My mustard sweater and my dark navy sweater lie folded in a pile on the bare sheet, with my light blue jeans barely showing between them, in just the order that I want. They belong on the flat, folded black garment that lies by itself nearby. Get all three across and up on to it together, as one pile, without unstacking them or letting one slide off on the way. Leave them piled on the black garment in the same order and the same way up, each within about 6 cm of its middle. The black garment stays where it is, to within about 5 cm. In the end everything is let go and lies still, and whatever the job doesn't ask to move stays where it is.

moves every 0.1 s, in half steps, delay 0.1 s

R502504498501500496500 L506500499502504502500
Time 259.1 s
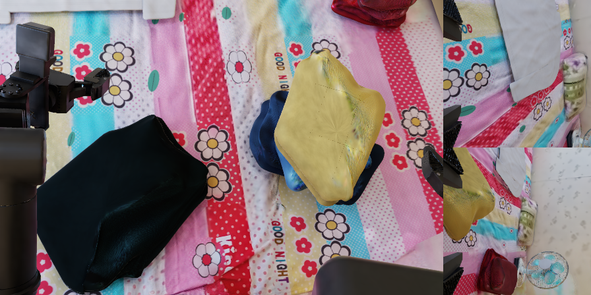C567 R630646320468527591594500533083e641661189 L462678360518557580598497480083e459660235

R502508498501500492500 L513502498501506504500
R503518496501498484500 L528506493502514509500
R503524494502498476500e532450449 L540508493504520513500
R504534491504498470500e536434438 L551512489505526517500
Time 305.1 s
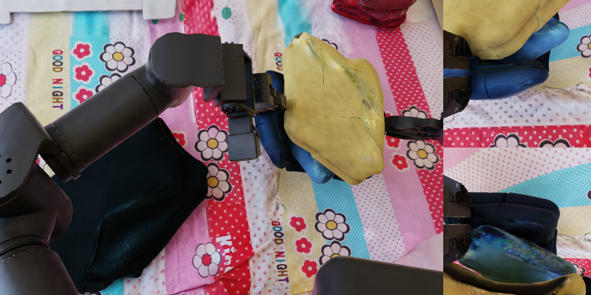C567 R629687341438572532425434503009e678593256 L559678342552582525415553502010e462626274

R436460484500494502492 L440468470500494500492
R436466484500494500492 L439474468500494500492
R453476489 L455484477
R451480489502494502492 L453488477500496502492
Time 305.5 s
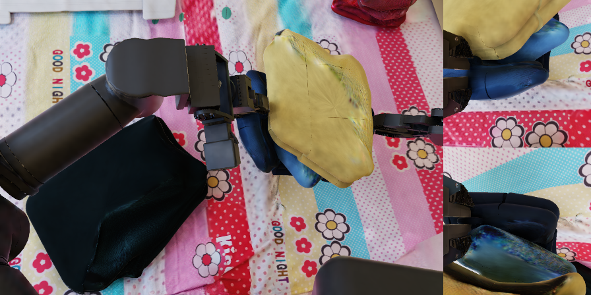C567 R617680337437572529425434501009e679591254 L547672336551582527415553499010e451624267

R444482485502494500492 L444486471500494502492
R447482488 L452488475
R447484488502496500492 L450492476500494500492
R440488485500494500492 L442494471500494500492
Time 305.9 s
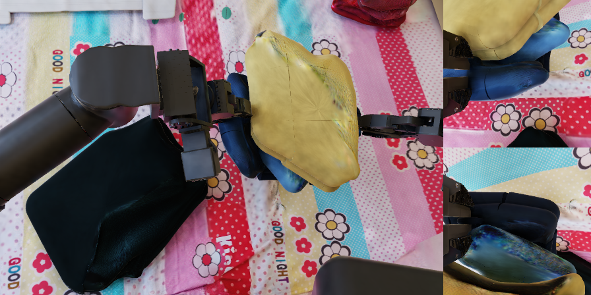C567 R608678335436572528425434498009e679591254 L537669331550582529415553496010e443622259

R446488486500494502492 L450498472
R445492488502494500492 L450500474498494500492
R440498483500494500492 L441500469498494500492
R442496483 L446502472500494500492
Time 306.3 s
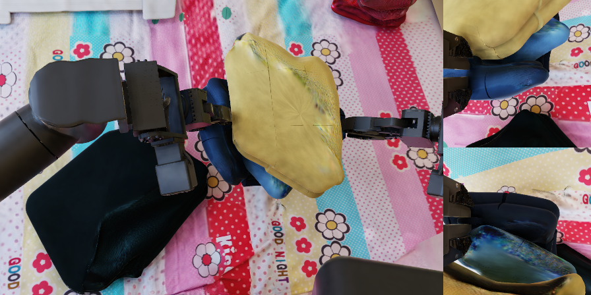C567 R596676332435572525425434495009e678589257 L526668325549582530416553493010e435619250

R444498485500496500492 L448502472
R438500482500494500492 L441504469500494500492
R442498483502494500492 L444506471498494502492
R442500483500494500492 L447504470498494500492
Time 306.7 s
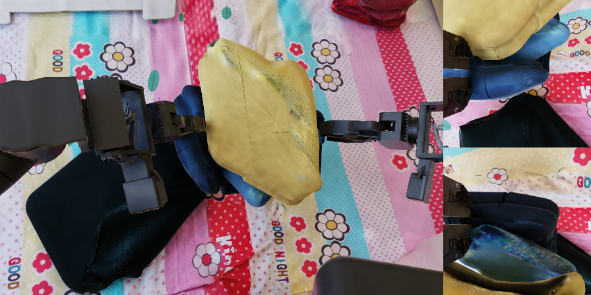C567 R585676328434572523426434492009e675588261 L515668320548582532416553490010e429614239

R436500482500494500492 L441504467500494500492
R442498483 L444506471
R444500481500496500492 L446506472498496502492
R436500482500494500492 L439504466498494500492
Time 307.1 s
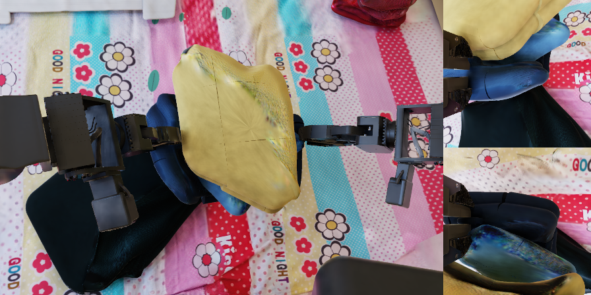C567 R574676325434572521426434490009e671586266 L504667314547582533416553487010e425608228

R444498485500494502492 L447504470500494500492
R446500484500494500492 L444506471500494502492
R438500482500494500492 L439506468498494502492
R442498483 L446506472498494502492
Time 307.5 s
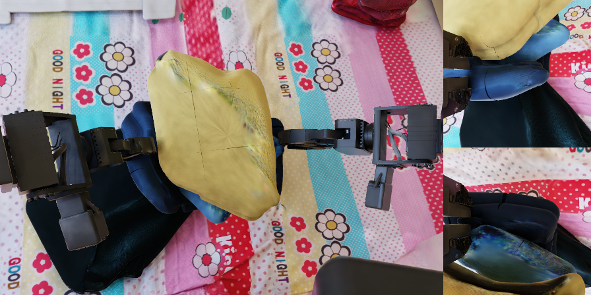C567 R561676322432572518426434487009e666585272 L493667308546582536417553484010e423602217

R444500481500496500492 L446508472498494500492
R439502480500494500492 L439508466498494500492
R446498482 L446510472498494502492
R448498482 L446508474
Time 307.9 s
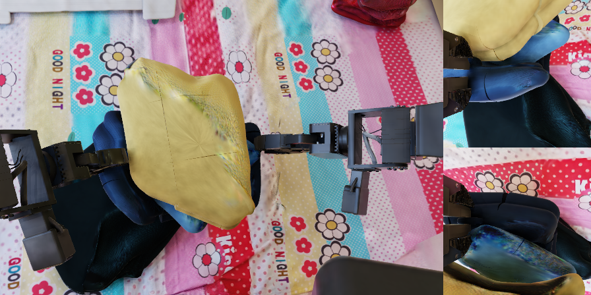C567 R550676319432571516427433484009e659584278 L483667303544582537417553482010e423595208

R439500478500498500492 L437506470498496500492
R446498482 L448508474e508466471
R448500482500496500492 L448508476e507466475
R441504479 L436510472
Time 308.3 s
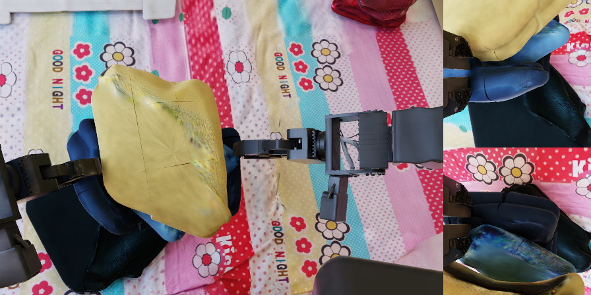C567 R540677315432572514427434484009e653585283 L473667298545581538418554481010e424590202

R454498483 L449510478
R459506482 L457516482
R451518481 L449522478
R446526476 L444534475
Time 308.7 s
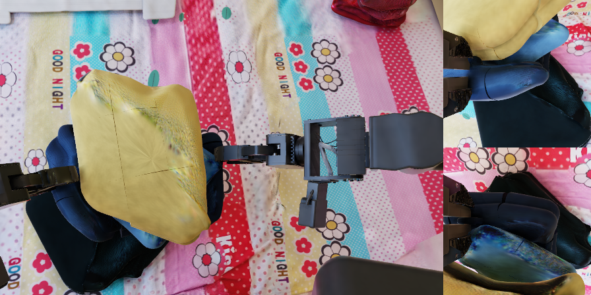C567 R530678312432572514427434483009e646587287 L463669294544581538418553481010e425588199

R455534479 L451542479
R466540484498500500492 L463550483496496497492
R474544489496500499492 L468554484495496495492
R483542493492498499492 L476558489493496493492
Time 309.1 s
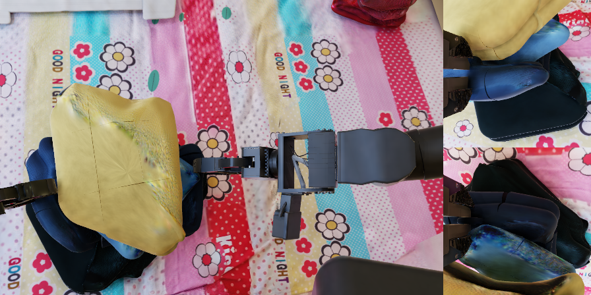C567 R523686309432572513427434484009e639591292 L455677291545581537419555480010e425588199

R489536494492498499492 L481558490493498493492
R493524495494498499492 L490542490493500495492
R498522491492498499492 L492538488493498495492
R500522492492498499492 L494538489493498493492
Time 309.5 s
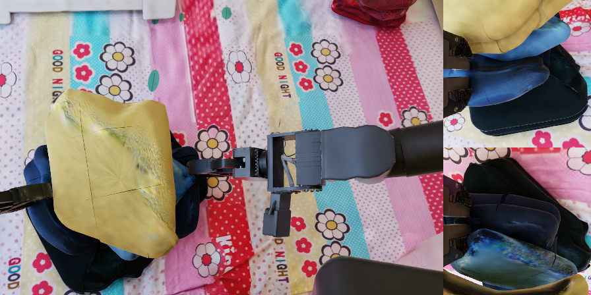C567 R522690309432573510426434486009e635594293 L453684291549579536422558478010e424592202

R498520489492498499492 L494538489491500492492
R498516489494498499492 L498530487493500495492
R498514489494498497492 L500526490494500497492
R498512487494498497492 L502524488495500495492
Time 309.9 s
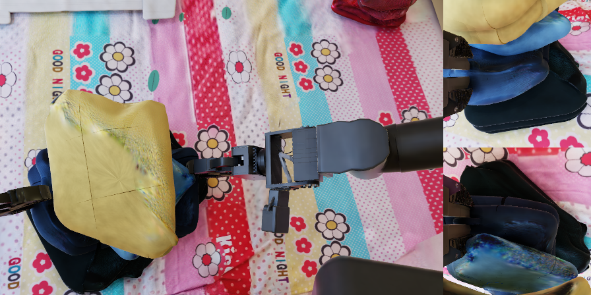C567 R521693310433574508426434488009e634595294 L452689291551579534424560476010e423594205

R498512487494496499492 L502526488493500495492
R498514487492496499492 L502526488493500495492
R498514487492498499492 L502524490495500495492
R498512487494498499492 L502522488495500495492
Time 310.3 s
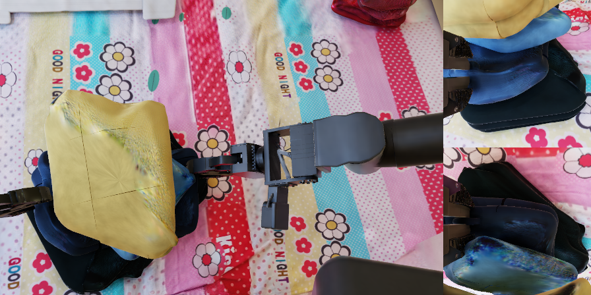C567 R521694310433574505425434490009e633595294 L451692291554578533426562475010e423596207

R499510486 L502516488
R499510486 L502512488
R499508486 L502510490
R499508486 L502510490
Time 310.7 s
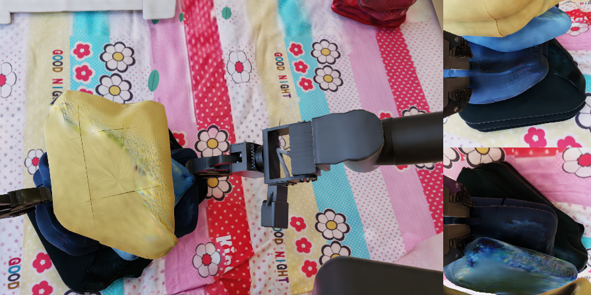C567 R521694310433574504426434490009e633596294 L451693291555577532427563475010e423597208

R499508486 L504510491
R499508486 L504508491
R499508486 L501506492
R498508487 L503504494
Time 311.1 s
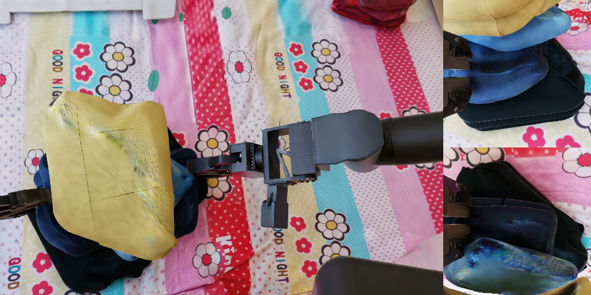C567 R521694310433574504426434490009e633596294 L452693291555577532427563474010e423597208

R500508488 L503502496
R500508488
R500508488
R500508488
R500508488
R500508488498498500517 L500500498500500500517
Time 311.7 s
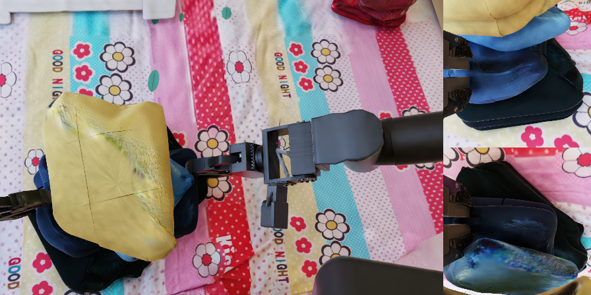C567 R521694310433574504426434490009e632596294 L452694290555577532427563474010e423597208

R500508488498498500517 L500500500500500500517
R500508488496500497514 L500500500500500500513
R501508492498500498506 L493500503500500502506
L493500503
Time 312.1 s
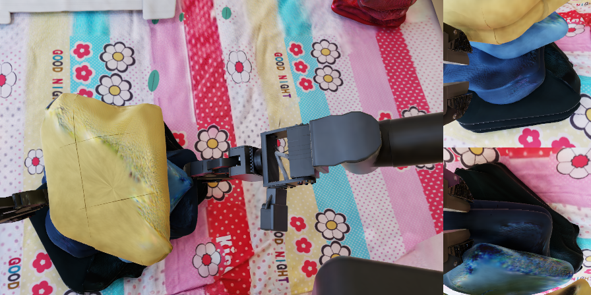C567 R521695308434575503425435490024e632596294 L453694289556577531427563474024e423597208

L493500503
L496500501
hold
R506492501 L494492499
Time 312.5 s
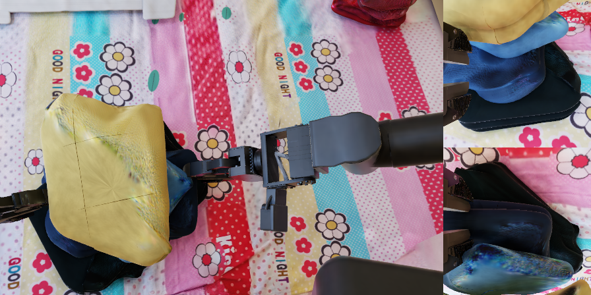C567 R521695308434575503425434490024e633596294 L452694290556577531427563474025e423597208

R510486500 L489486496
R524472501 L478470490
R535460500 L470458486
R545440500 L461438482
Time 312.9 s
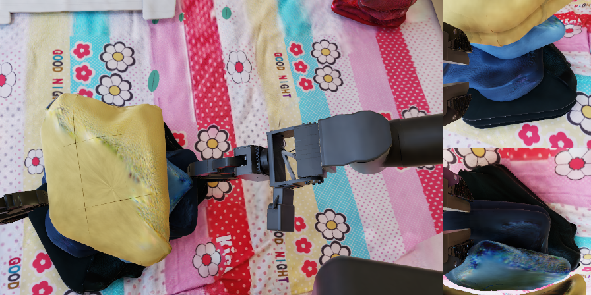C567 R525690308434575503425434490024e638592292 L449689287556577530427563474025e423595206

R551426499 L457424480
R549424499 L457422482
R545428500 L460426484
R531448498 L471446491
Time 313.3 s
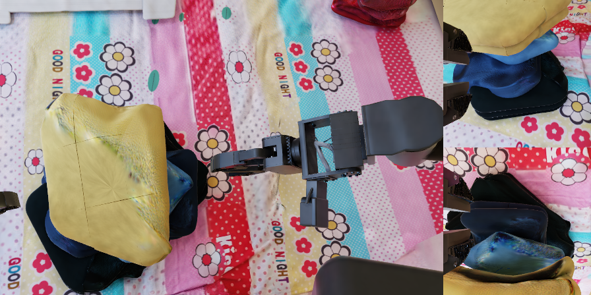C567 R535676307434575503425434490024e648585286 L441674283556577530427563474025e424591202

R520466502 L480464496
R511484498 L493484497e503484496
R504494501 L496494499e502486498
L501502496
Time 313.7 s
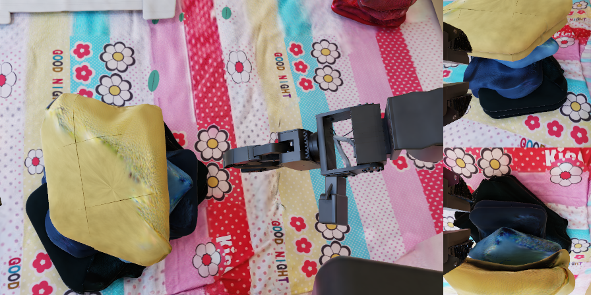C567 R537671307434575503425434490025e652582283 L438669283555577531427563474025e425589201

L503502496
hold
hold
hold
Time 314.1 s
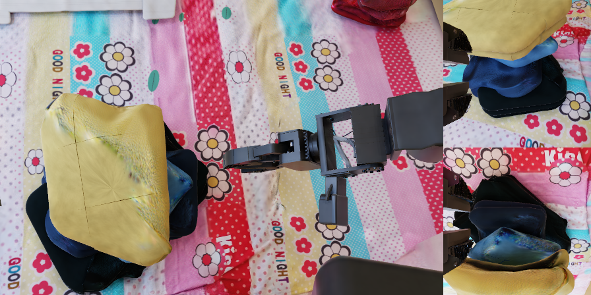C567 R537672307434575503425434490025e652582283 L438669282555577531427563474025e425588201

hold
hold
hold
hold
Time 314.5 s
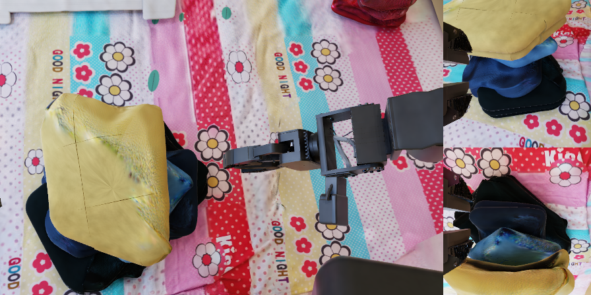C567 R537672307434575503425434490025e652582283 L438669282555577531427563474025e425588201

hold
hold
hold
hold
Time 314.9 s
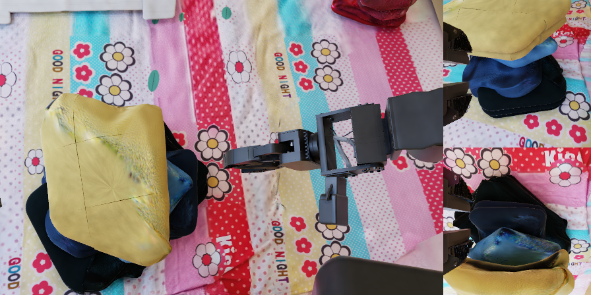C567 R538672307434575503425434490025e652582283 L438669282555577531427563474025e425588201

hold
hold
hold
hold
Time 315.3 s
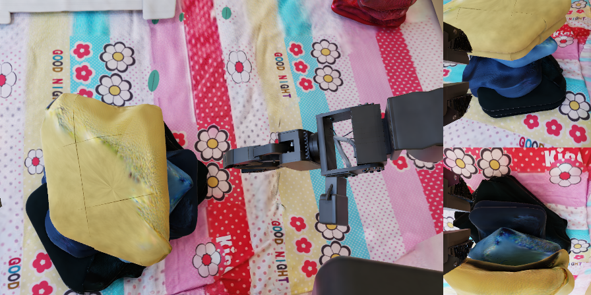C567 R538671307434575503425434490025e652582283 L438669282555577531427563474025e425588201

done
